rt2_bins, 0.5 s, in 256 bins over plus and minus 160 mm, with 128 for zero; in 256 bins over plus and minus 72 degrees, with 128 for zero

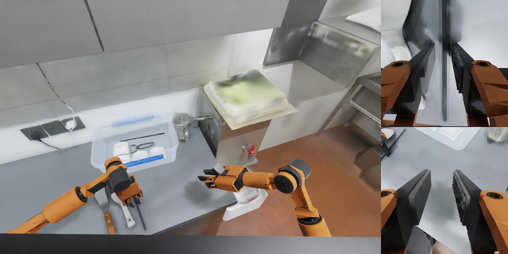R 406 -50 196, 44 55 -71, 78 -62 0, 25. L 366 253 15, 0 1 -100, 50 -87 0, 20. Base. Camera 53 -3 844, 69 1 -73, 1 -100 0

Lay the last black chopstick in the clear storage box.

0 128 128 128 128 128 128 162 128 127 128 128 128 128 255 128 128 128
